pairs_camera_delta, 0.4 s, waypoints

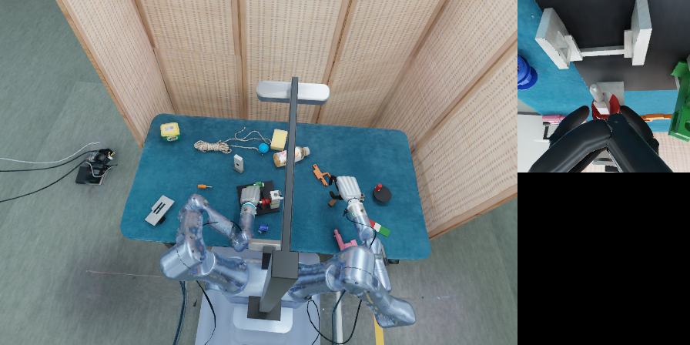R 300 67 1238, -73 11 67, -4 -99 13, 23, tips -30 99 109, -51 118 133, -52 87 95, -55 85 65, -70 83 53. L 19 133 1327, 71 32 62, -5 -87 50, 34, tips 22 98 118, 45 122 139, 38 76 82, 48 74 63, 62 70 51. Camera 1297, 2 -47 -88

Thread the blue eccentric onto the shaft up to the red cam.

R: position x=+0 y=+0 z=+0 rotation rx=+0.0 ry=+0.0 rz=+0.1 grip=+4 thumb thumb_x=+0 thumb_y=+0 thumb_z=+0 index index_x=+0 index_y=+0 index_z=+0 | L: position x=-32 y=-13 z=-24 rotation rx=+0.1 ry=-0.3 rz=+0.1 grip=+6 thumb thumb_x=+0 thumb_y=+0 thumb_z=-1 index index_x=+0 index_y=+0 index_z=+0 little little_x=+0 little_y=+0 little_z=+0
